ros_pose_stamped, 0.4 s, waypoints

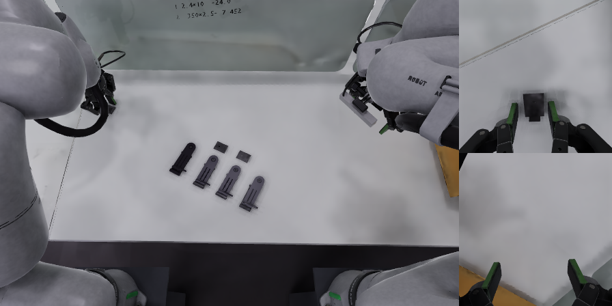R 386 -309 236, 0 0 -100, 77 63 0, 90. L 563 405 15, -2 -1 -100, 93 -37 -1, 45. Camera 3 2 849, 43 1 -90, 0 -100 -1
right_pose: {position: {x: 0.3857, y: -0.3090, z: 0.2364}, orientation: {x: -0.428, y: -0.904, z: -0.002, w: 0.000}}
right_gripper: {position: 0.0905}
left_pose: {position: {x: 0.5629, y: 0.4054, z: 0.0154}, orientation: {x: -0.828, y: -0.560, z: 0.010, w: 0.001}}
left_gripper: {position: 0.0452}

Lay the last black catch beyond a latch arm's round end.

right_pose: {position: {x: 0.3857, y: -0.3088, z: 0.2364}, orientation: {x: -0.430, y: -0.903, z: -0.001, w: 0.000}}
right_gripper: {position: 0.0908}
left_pose: {position: {x: 0.5647, y: 0.4064, z: 0.0148}, orientation: {x: -0.827, y: -0.563, z: 0.001, w: 0.002}}
left_gripper: {position: 0.0457}
